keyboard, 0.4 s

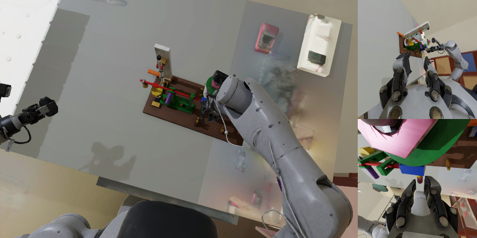R 103 848 208, -24 97 6, 90 25 -35, 20. L -395 727 203, 80 24 55, 44 -86 -26, 32. Camera 1031, 0 98 21, 100 0 0

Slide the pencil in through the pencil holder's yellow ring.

R> a1 s4
